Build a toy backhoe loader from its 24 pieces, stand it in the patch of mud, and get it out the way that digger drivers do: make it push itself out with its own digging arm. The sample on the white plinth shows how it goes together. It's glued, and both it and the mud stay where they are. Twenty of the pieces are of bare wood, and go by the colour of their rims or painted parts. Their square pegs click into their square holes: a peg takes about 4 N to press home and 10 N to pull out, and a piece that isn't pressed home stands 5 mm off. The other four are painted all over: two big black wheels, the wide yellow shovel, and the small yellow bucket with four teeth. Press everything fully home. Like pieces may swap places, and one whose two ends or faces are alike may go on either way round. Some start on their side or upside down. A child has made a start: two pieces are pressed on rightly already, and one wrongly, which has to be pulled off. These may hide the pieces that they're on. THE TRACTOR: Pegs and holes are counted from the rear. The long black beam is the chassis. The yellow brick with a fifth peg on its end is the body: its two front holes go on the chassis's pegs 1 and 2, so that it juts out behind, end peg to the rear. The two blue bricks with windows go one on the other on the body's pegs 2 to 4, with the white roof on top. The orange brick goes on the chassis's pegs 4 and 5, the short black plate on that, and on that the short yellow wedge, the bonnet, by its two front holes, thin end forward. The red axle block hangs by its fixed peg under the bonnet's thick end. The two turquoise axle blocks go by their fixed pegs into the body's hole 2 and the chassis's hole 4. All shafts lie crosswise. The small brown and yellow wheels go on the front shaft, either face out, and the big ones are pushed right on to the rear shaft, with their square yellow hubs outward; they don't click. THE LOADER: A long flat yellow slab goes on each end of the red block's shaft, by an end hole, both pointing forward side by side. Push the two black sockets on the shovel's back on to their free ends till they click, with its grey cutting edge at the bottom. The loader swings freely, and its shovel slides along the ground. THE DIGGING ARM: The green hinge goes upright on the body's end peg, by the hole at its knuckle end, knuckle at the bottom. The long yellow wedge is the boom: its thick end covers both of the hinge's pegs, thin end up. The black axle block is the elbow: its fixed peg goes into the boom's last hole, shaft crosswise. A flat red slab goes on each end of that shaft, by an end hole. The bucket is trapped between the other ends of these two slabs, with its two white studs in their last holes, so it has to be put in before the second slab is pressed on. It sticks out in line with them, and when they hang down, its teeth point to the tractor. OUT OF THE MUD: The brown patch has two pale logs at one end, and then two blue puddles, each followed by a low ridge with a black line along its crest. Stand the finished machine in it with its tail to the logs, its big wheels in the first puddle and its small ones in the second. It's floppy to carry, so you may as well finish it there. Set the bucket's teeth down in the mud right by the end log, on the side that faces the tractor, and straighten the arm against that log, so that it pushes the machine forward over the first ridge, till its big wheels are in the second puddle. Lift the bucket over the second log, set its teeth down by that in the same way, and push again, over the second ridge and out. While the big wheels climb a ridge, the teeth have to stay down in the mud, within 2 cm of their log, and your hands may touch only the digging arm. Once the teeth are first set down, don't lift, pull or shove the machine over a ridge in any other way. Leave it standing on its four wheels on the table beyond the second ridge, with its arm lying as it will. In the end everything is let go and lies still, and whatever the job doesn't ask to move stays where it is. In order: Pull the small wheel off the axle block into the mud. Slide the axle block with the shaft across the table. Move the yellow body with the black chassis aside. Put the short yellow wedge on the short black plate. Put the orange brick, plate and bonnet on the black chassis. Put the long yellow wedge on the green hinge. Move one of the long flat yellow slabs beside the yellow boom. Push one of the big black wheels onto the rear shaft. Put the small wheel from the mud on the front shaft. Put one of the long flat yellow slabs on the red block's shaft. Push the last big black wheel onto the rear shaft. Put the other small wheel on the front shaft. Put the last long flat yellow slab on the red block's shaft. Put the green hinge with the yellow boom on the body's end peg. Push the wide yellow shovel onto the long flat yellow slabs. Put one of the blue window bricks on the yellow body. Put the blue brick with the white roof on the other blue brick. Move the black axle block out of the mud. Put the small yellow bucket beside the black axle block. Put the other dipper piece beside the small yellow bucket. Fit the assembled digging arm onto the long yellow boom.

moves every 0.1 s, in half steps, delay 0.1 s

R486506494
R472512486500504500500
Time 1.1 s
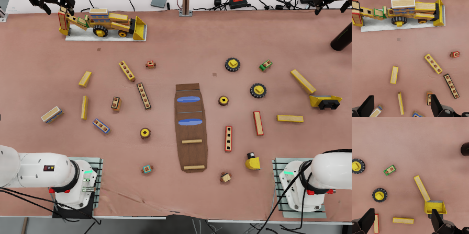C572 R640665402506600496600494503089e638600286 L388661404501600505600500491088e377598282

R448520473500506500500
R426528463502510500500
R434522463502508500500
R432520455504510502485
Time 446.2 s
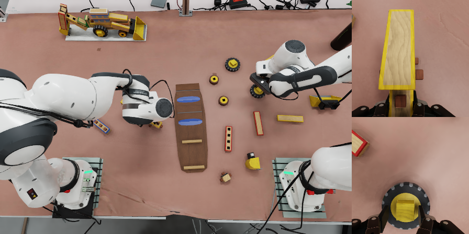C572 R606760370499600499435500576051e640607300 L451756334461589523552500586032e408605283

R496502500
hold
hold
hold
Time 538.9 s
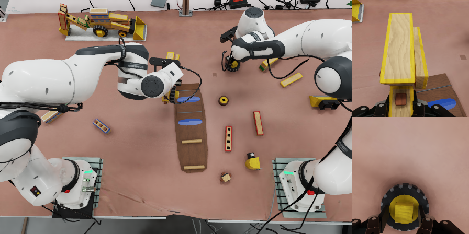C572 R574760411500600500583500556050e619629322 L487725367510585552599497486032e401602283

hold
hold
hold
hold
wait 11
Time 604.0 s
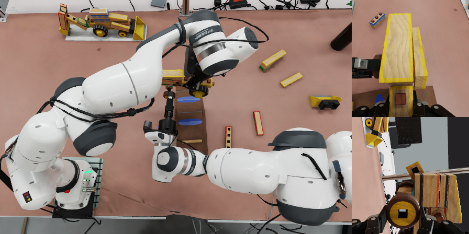C572 R489710344509498600511401497051e571632254 L505703352449586506509498600032e437633292

R490494514502498494490
R490494510502496494490
R490494506502496494490
R492494506502496494490
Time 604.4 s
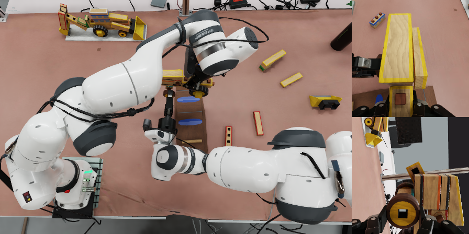C572 R489710345509498600511401497051e570632255 L505703352449586506509498600032e437633292

R492494504502496494490
R492494504502496494490
R492494504502496494490
R492494504
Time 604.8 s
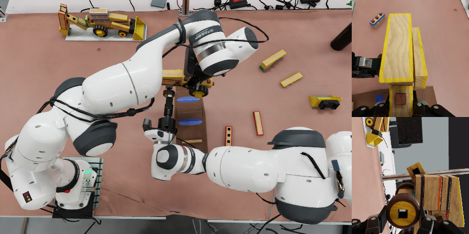C572 R489710345509498600510401497051e570632255 L505703352449585506508498600032e437633292

R496496502
hold
hold
hold
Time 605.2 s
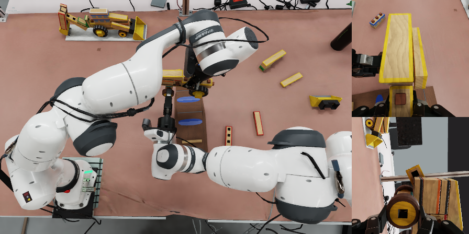C572 R488709346507497600508400496051e570632255 L505703352449585506508498600032e437633292

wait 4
R502498500
hold
R502498502
R502498504
R502500504
R502500504
R502500504
R502500504
R502500506
R502500506
R504500508
R504500508
R504500508
R504500508
R504500508
R504500508
R504502508
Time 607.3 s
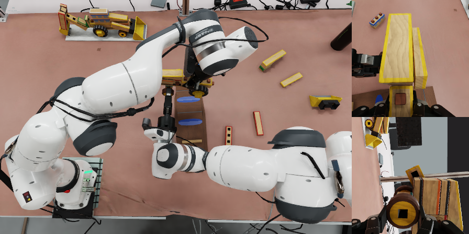C572 R488709347507497600508400496051e570632255 L505703352449586506508498600032e437633292

R504502506
R504502506
R504500506
R504500506
R504500502
R504500500
R504500496
R502500494
R502500490
R502500488
R504500488
R506500488
R506500488
R506498488
R506498490
R506498492
R506498494
R506498496
R506498498
R506498500
R506498500
R506496502
R506496504
R506496506
R506496506
R506496508
R506496508
R506496508
R506496508
R506496508
R506496508
R506496508
R506496508
R506496508
R506496502
R504498496
R506496480
R508496466500502504490
R510496458
R510494458
R516492456500502506490 L500500504
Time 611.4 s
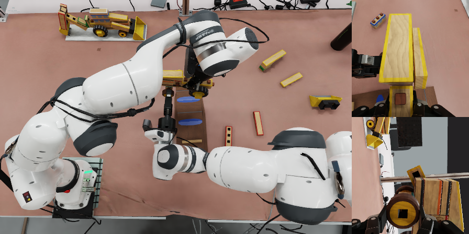C572 R488710345506496600507400496051e570632254 L505703351448585506508498600032e437633292

R522490458500502508490 L498500506
R526490460500504508490 L498500506
R528488462500504508490 L498500506
R524490466500504506490 L498500506
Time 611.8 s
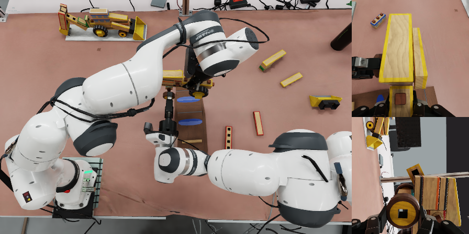C572 R489710343505496600508400495051e571631253 L505703351448585506508498600032e437633292

R524490464500504506490 L498502506
R524490464498504506490 L498502506
R522490466498504506490 L500502504
R518492468498504506490
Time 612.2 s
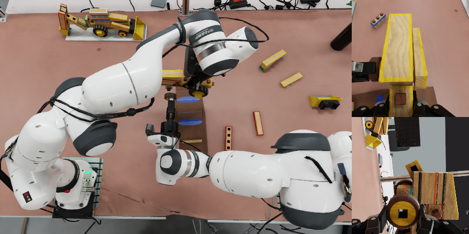C572 R490709341505495600509401495051e572630253 L504703352448585506508498600032e437633292

R516492472498504506490
R514492474500504506490
R514494476500504504490
R514494476500504504490
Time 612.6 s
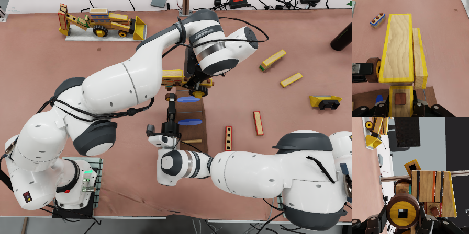C572 R491709340505496600510401495051e573629252 L505703352448586506508498600032e437633292

R512494478
R510496484
R506498492
R504500500
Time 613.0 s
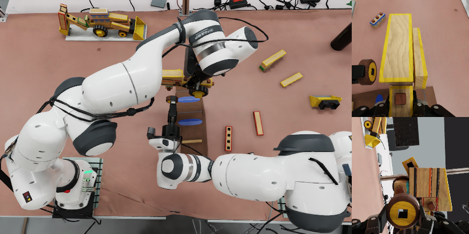C572 R492708337506495600511401495051e573629251 L505703352449586506508498600032e437633292

R502502504
R500504504
R500504504
R498502504
R498502504
R498502504
R498502504
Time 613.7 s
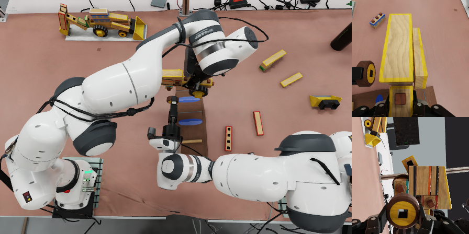C572 R493708337507496600511401495051e574628251 L505703352449586506508498600032e437633292

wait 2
R496502500
R496502500
R496502500
R496502500
R496502500
R496502500
R496502500
R492504506
R486504510
R478506520498500498490
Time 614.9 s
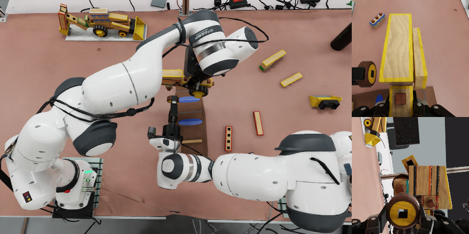C572 R493708338507496600511401495051e573628252 L505703352449586506508498600032e437633292

R472508528
R472510532498502496490
R474508528500502494490
R476506524500500492490
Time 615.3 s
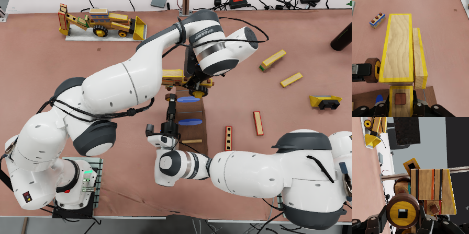C572 R491709340508497600513401496051e572630253 L505703352449586506508498600032e437633292

R478504520500500492490
R480502518500500492490
R482500518500498492490
R486500520500498494490
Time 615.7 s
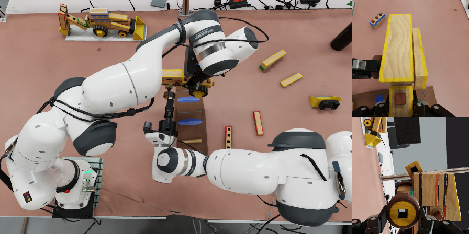C572 R489710343509497600512401496051e570632254 L505703352449586506508498600032e437633292

R488498518500498494490
R490496516500498494490
R488496510500498494490
R488496508500498494490
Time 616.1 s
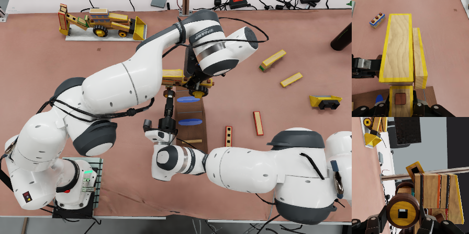C572 R489710345509497600512401496051e570633255 L505703352449586506508498600032e437633292

R488496506500498494490
R488498504500498492490
R490498504500498494490
R492498504
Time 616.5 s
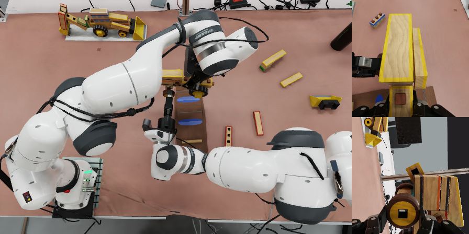C572 R488710345509497600510401496051e570633255 L505703352449586506508498600032e437633292

R494498504
R496498502
hold
hold
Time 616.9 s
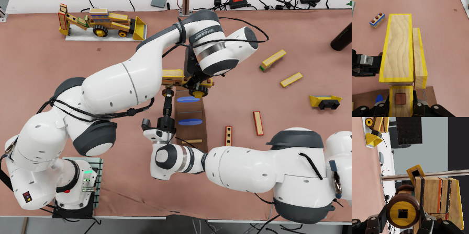C572 R488710346509497600509400496051e570633255 L505703352449586506508498600032e437633292

hold
hold
R500496500
hold
R502498502
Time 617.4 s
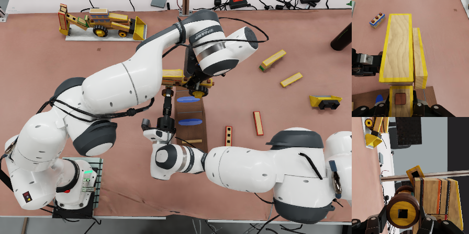C572 R487710346508497600509400496051e570633255 L505703352449586506508498600032e437633292

R504498502
R504498504
R504498504
R504498504
R502498504
R502498504
R502498504
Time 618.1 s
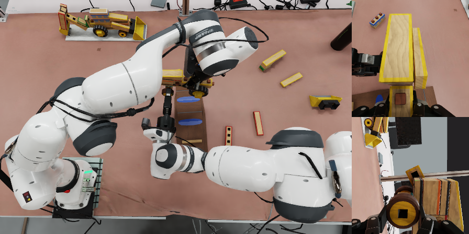C572 R487709347508497600509400496051e570633255 L505703352449586506509498600032e437633292

R504500506
R504500506
R504500506
R504500508
R504500508
R504500508
R504500510
R504498508
R504498508
R504498508 L500500496
R504498508 L500500496
R504498508 L500500496
R504498508 L500500496
R504498508 L500500496
R504498506 L500500496
R504498504 L500500496
R504498500 L500500496
R504498498 L500500496
R504498494 L500500496
R504500492 L500500496
R504500488 L500500496
R506498488 L500500496
R508498488 L500500496
R508498490
R508498490
R508498490
R508498492
R508498494
R508498498
R508496500
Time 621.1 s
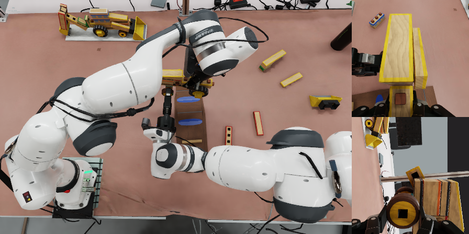C572 R487710347507497600508400496051e570633255 L505703352449586506509498600032e437633292

R508496502
R508496504
R508496506
R508496508
R508496510
R508496510
R508496512
R508496512
R508496512
R508496512
R508496512
R508496512
R508496512
R508496512
R506498512
R506498504
R504498498
R506498482
R510498468
R512498458502500502490
R512496462 L502502504
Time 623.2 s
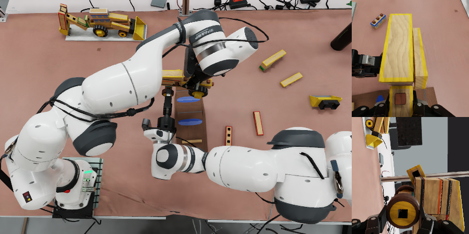C572 R488709346507497600508400496051e570633255 L504703352448585506508498600032e437633292

R514496462 L506502506
R516494464500500506490 L506502506
R518494464500500506490 L506502506
R520494464 L506502506
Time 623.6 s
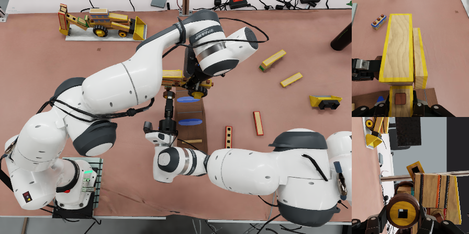C572 R489709343507496600508400496051e571631254 L504703351447585505508498600032e437633292

R518494468 L506502506
R516496468 L504502506
R516496468500502506490 L502502504
R514496470
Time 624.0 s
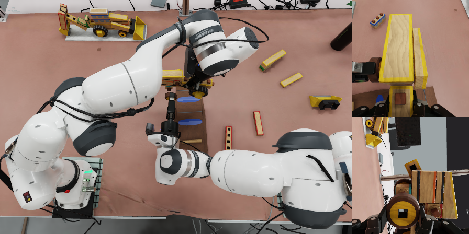C572 R491709341506496600509400496051e572630253 L505703352448585506508498600032e437633292

R512496472
R508498476
R508498478
R506498478
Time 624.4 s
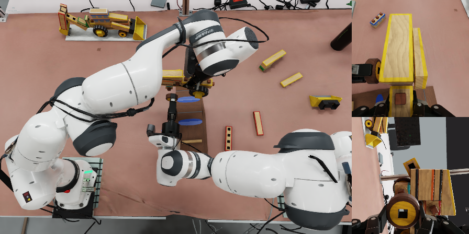C572 R492708340506496600510401496051e573629253 L505703352449586506508498600032e437633292

R506500478
R506500480
R506502486
R506502494
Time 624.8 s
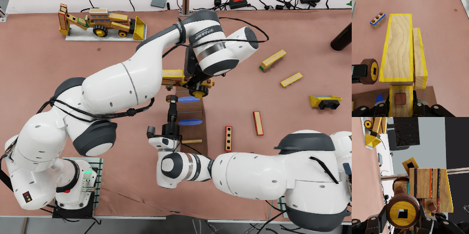C572 R492708338506496600511401495051e573628252 L505703352449586506508498600032e437633292

hold
R502502504
R500500504
R500500504
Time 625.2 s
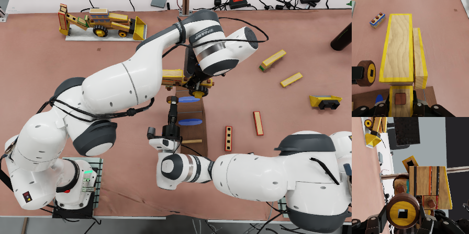C572 R493708337507496600512401496051e573628251 L505703352449586506508498600032e437633292

R500500504
R500500504
R500500504
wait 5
R494502506
R490504510500500498490
R484506520
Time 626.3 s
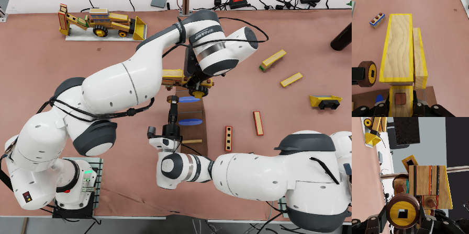C572 R493708338508496600512401496051e573628252 L505703352449586506508498600032e437633292

R476508528500500496490
R470510530
R468512528500498494490
R468514524502498492490
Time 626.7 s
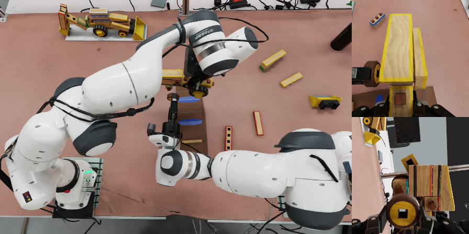C572 R493708340509497600512401496051e573628253 L505703352449586506508498600032e437633292

R468514522502498492490
R468514520502498492490
R468512520502498492490
R470510520502496494490
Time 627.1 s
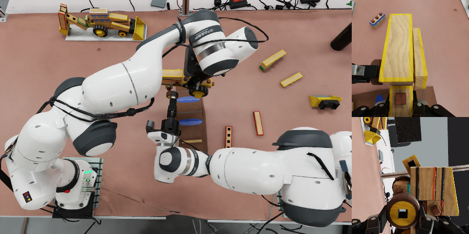C572 R492709343510498599512401497051e572629254 L505703352449586506508498600032e437633292

R472508518502496494490
R474508514504496494490
R474508510504496494490
R474508508504496494490
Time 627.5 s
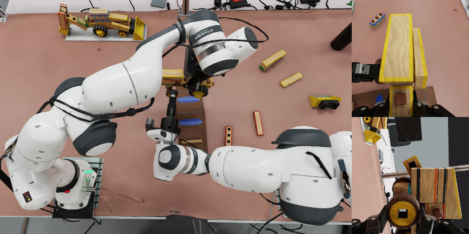C572 R492709345510498599512401497051e572630255 L505703352449586506508498600032e437633292

R474508508504496494490
R474508508504496494490
R476506506504496494490
R480504506502496496490
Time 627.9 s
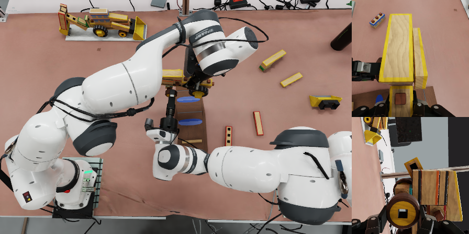C572 R491709345510498599511401497051e571631255 L505703352449586506508498600032e437633292

R488500504
R494498502
R500496500
R502496500
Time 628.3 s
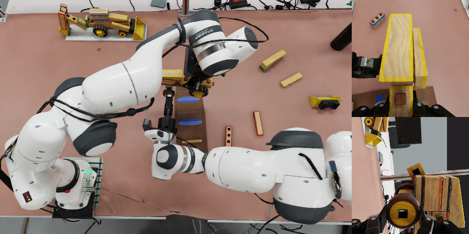C572 R489710346509496600509401496051e570633255 L505703352449586506508498600032e437633292

R502496498
R504496498
R504496498
R504496498
R504496498
R504498498
R504498498
R504500498
R506502500
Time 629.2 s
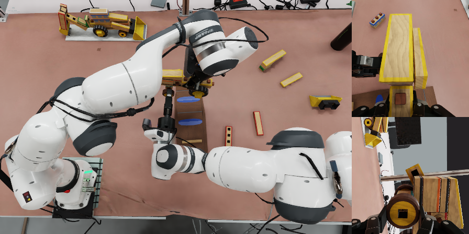C572 R488710346508496600509401496051e570633255 L505703352449586506508498600032e437633292

R506502500
R506502500
hold
hold
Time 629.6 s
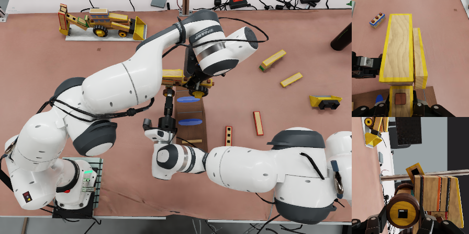C572 R489710346508497600509400496051e570633255 L505703352449586506508498600032e437633292

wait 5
R498500498
R498500500
hold
R500500502
R500500504
R500500504
R500500506
R500500506
R500500506
R500500506
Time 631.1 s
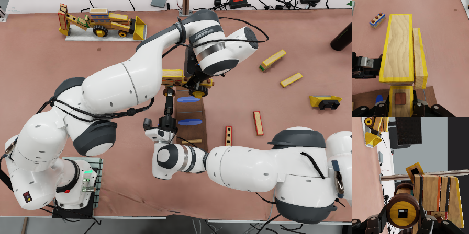C572 R489710346508497600509400496051e570632255 L505703352449586506508498600032e437633292

R500500506
R500500506
R500500506
R500500506
R500500508
R500500508
R500498508 L500500496
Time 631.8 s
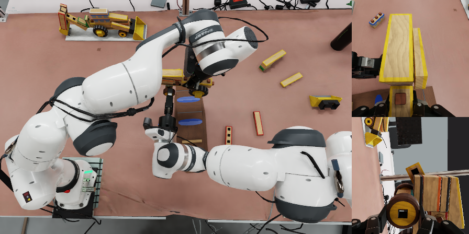C572 R489710347508497600509400496051e570632255 L505703353449586506508498600032e437633292

R500498508 L500500496
R500498508 L500500496
R500498506 L500500496
R500498506 L500500496
R500498506 L500500496
R500498506 L500500496
R500500506 L500500496
R502500506 L500500496
R502500506 L500500496
R502500506 L500500496
R502500500 L500500496
R500500494 L500500496
R502500478 L500500496
R506498466 L500500496
R506498456 L500500496
R508498458
R516496456502500502490 L496498502
R522494456 L494498506
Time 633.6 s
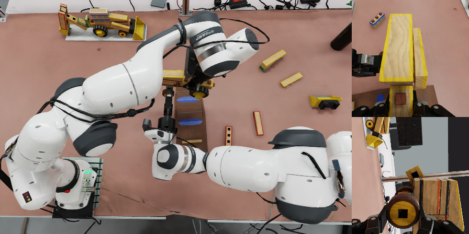C572 R488710345507498600509400497051e571632255 L505704351449586506509498600032e437633292

R526494456 L496498506
R526492456 L496498506
R524492460504502502490 L496498506
R524492460 L498498504
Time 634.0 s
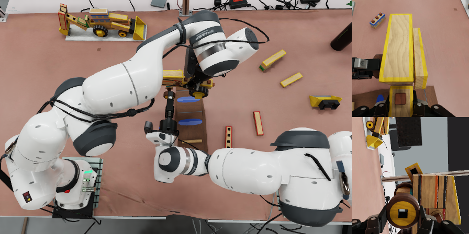C572 R489709343506497600510401497051e572630254 L505703352448585506509498600032e437633292

R524492460
R522494464
R518494468
R516496470
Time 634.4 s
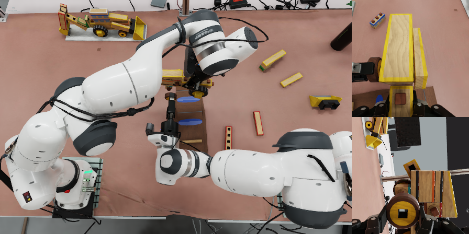C572 R491709341506497600511401496051e573629253 L504703352448585506508498600032e437633292

R514496472
R514496474
R514496474
R512498476
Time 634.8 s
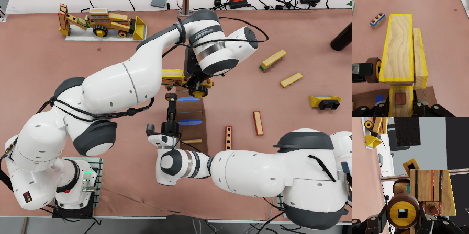C572 R491708340506496600511401496051e573629253 L505703352449586506508498600032e437633292

R510500482
R508502492
R508504500
R504502504
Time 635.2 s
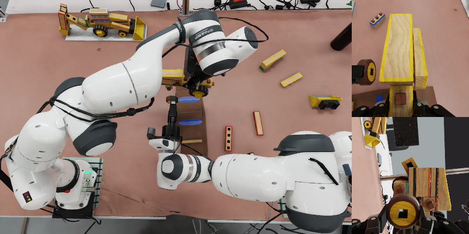C572 R492708337506495600511401494051e573629251 L505703352449586506508498600032e437633292

R502502504
R500502504
R500502504
R500500504
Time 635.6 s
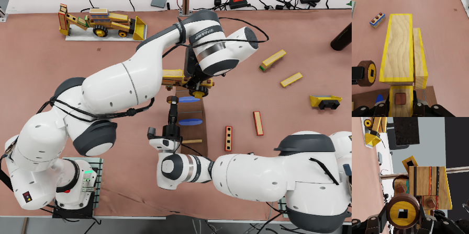C572 R493708337507496600511401495051e573628251 L505703352449586506508498600032e437633292

R498500504
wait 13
R498504502500498504490
R498504504500500506490
R496504506500500514490
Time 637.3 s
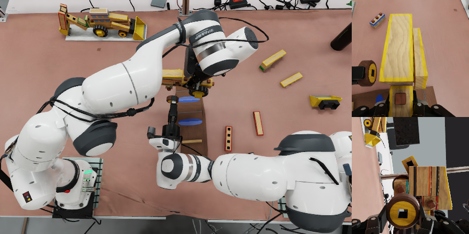C572 R493708338507496600512401495051e573628252 L505703352449586506508498600032e437633292

R494504508502500520490
R492506510502498526490
R492506510504498528490
R492508512504500528490
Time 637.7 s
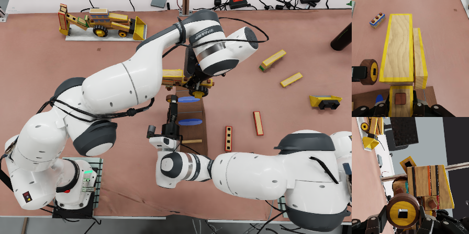C572 R492708338507497600520402496051e573629252 L505703352449586506508498600032e437633292

R490508512504500528490
R488508512506500528490
R488510512506498528490
R488512512506498528490
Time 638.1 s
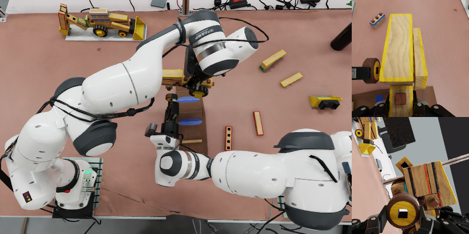C572 R492708340508498600534406495051e573629253 L505703352449586506508498600032e437633292

R486512512506498528490
R486510514506500526490
R484510514506500526490
R484510514506500528490
